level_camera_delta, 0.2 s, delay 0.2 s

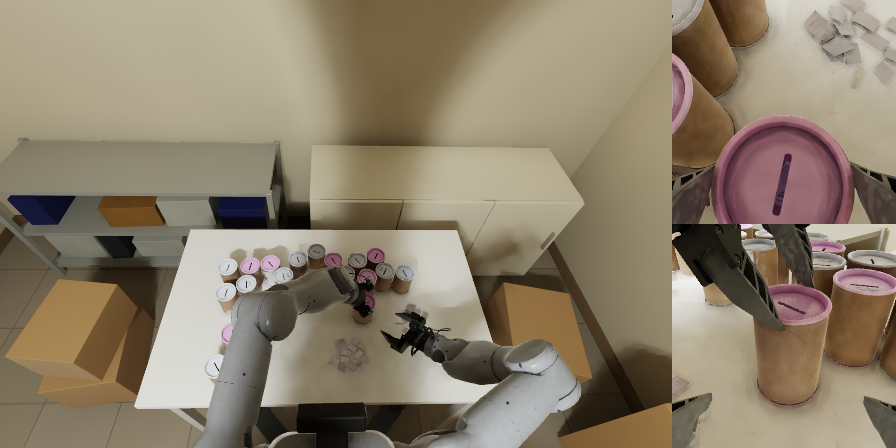R 221 1102 492, -67 41 62, 68 0 74, 81. L 137 1101 568, 45 86 25, 40 5 -92, 71. Camera 1208, 2 77 64, 100 -3 0

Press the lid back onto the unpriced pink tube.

R500500500500500500501 L499495500500500501484
